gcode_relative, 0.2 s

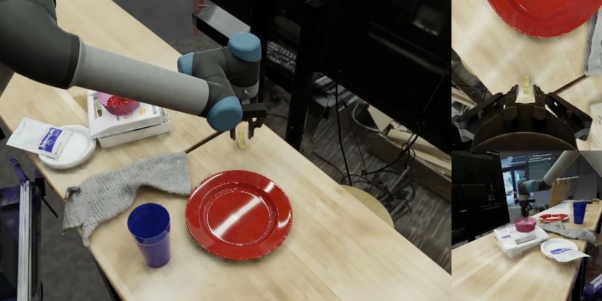R 710 146 43, 0 0 -100, -98 19 0, 36. Camera 418 -665 924, 19 64 -74, 96 -29 0

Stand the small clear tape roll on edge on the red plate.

G91 G1 X0.1 Y0.0 Z-2.3 A0.0 B0.0 C0.2 S36.2
